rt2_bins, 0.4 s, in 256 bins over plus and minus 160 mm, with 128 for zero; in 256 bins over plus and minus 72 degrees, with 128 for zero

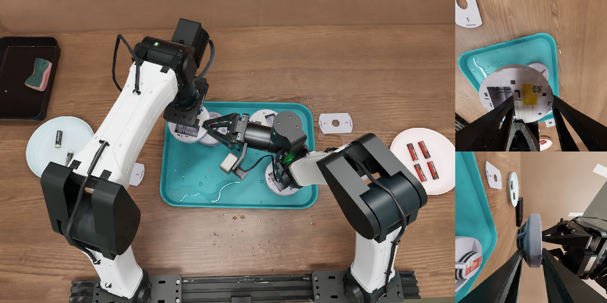R 355 78 147, 28 96 -2, -12 5 99, 30. L 386 115 164, 13 -4 -99, 95 -27 13, 53. Camera 63 35 809, 33 0 -94, -3 -100 -1

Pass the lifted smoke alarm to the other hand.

0 128 128 128 128 128 128 255 128 128 128 128 128 128 221
